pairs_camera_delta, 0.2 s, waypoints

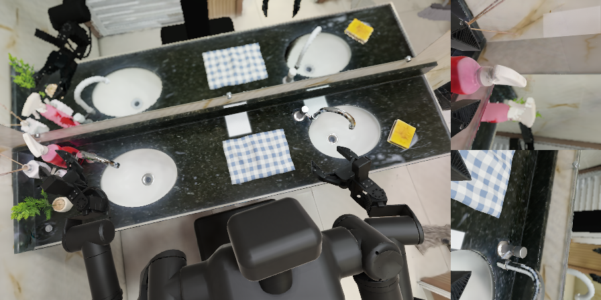R 362 6 897, -38 -59 72, 88 -46 9, 108. L -598 33 825, -76 -57 31, 64 -75 18, 68. Camera 1029, 0 -23 -97

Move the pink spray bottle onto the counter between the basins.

L: position x=-29 y=-25 z=+11 rotation rx=+0.1 ry=+0.0 rz=+0.2 grip=-1
